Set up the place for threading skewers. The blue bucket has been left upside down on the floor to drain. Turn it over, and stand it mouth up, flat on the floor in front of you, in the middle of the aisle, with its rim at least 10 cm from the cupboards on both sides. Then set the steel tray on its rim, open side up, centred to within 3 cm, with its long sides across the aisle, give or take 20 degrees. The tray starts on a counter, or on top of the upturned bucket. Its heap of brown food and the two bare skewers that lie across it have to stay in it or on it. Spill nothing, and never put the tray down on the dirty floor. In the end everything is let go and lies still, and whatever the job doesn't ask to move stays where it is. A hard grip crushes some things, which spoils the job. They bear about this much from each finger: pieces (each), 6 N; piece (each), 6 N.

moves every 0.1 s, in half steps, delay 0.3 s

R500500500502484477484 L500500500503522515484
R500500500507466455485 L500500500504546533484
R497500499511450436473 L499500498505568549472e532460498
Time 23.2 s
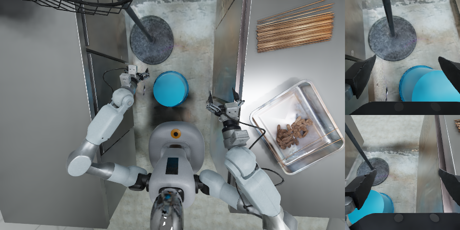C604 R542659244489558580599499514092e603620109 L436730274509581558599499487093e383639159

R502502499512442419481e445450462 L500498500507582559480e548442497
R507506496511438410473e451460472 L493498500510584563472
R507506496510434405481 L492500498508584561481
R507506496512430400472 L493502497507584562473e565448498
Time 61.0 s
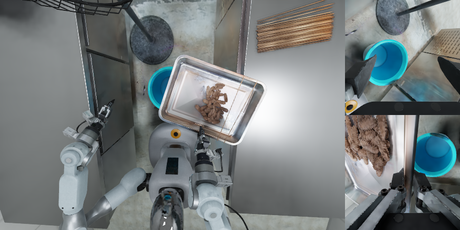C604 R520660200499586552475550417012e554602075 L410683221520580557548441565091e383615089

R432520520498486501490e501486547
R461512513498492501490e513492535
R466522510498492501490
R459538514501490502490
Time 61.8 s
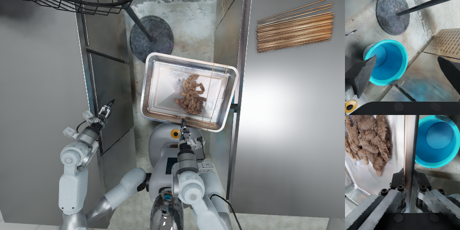C604 R500668207491585552488551415012e553598088 L410683221520580557548441565091e383615089

R471574502497490502490
R484550498497494502490
R491548497497496499490
R485560503498494501490e515498542
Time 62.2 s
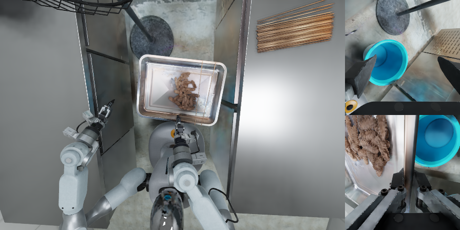C604 R495678208488585551493551414012e554597095 L410683221520580557548441565091e383615089

R483578499497492499490e520498556
R491552494496496500490
R491550494496496500490
R486560500498494501490
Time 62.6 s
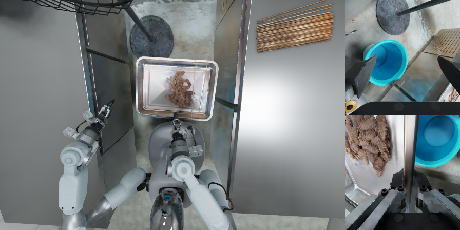C604 R492689210486585551497551414012e555596101 L410683221520580557548441565091e383615089

R483578496497492499490e511504562
R492552495e522506552
R491550494497496502490
R488560500499496503490
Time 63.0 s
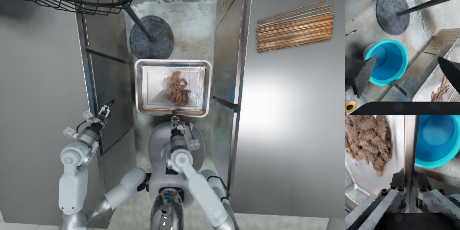C604 R489700210484585550501551414012e555596110 L410683221520580557548441565091e383615089

R486578493496494500490
R495554492e514512555
R493550493e520516561
R488560496499498503490
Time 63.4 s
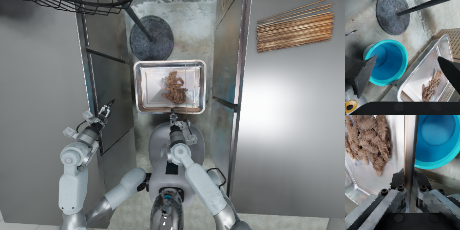C604 R486711210482585549504551414012e556597120 L410683221520580557548441565091e383615089

R487578487496494500490
R495554489
R497550492e512522559
R493560497500498500490e512532578
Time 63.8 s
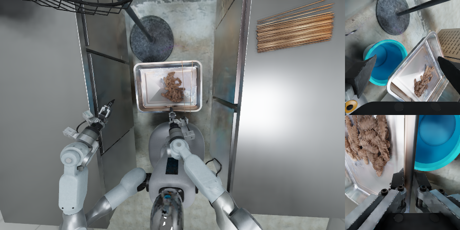C604 R483722210480585549506551414012e556600132 L410683221520580557548441565091e383615089

R490578485
R494552487
R497550488e504530554
R495562492e504544573
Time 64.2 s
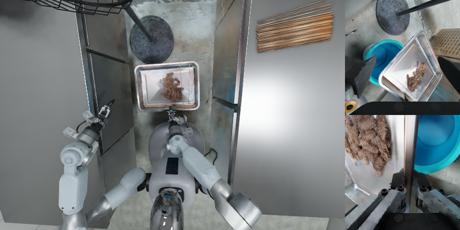C604 R482732210480585549507551414012e555604143 L410683221520580557548441565091e383615089

R493580481496498500490
R496552483
R499550487e503540553
R496562491e501558568
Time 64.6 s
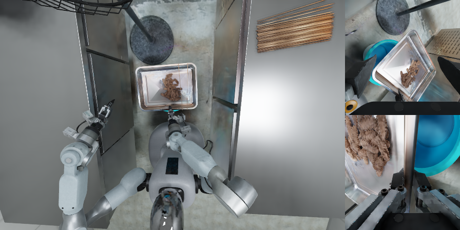C604 R479745208479585548507551414012e552611156 L410683221520580557548441565091e383615089

R494578480
R497548485
R500548488e504552547
R496562493e503572560
